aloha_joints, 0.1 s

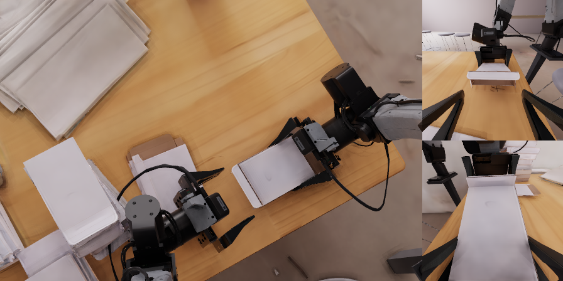R joints 8 120 49 2 -70 -67, 312 -108 19, -1 95 -32, 100 0 -2, 87. L joints -24 119 46 41 62 28, 314 11 61, 1 -97 -24, -100 -2 0, 97. Camera 206 120 1264, 17 -11 -98, -52 -86 0
[-0.412, 2.074, 0.803, 0.718, 1.081, 0.497, 0.99, 0.135, 2.099, 0.863, 0.028, -1.219, -1.162, 0.88]

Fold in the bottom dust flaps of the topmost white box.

[-0.421, 2.082, 0.824, 0.684, 1.080, 0.525, 1.00, 0.135, 2.099, 0.863, 0.028, -1.219, -1.162, 0.86]
